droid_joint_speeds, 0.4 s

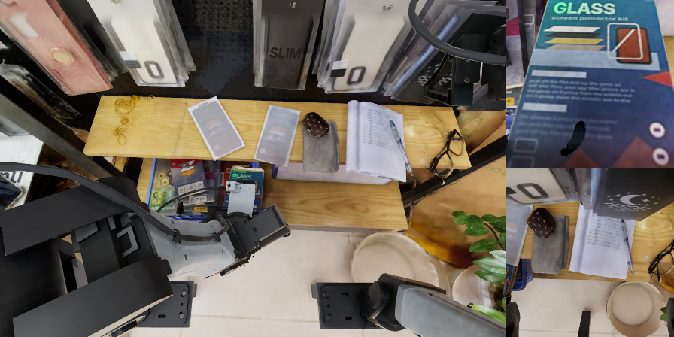R joints -13 77 99 -85 -7 -12, 273 -272 753, 46 2 -89, 2 -100 -1, 98. L joints -62 103 28 2 -29 -56, 197 34 391, 55 0 -83, -3 -100 -2, 95. Camera 53 3 1000, 40 1 -92, 1 -100 0

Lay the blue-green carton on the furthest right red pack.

[0.00, 0.00, 0.00, 0.00, 0.00, 0.00, 0.00, -0.02, 0.67, -0.10, 0.87, -0.31, -0.01, 0.10]
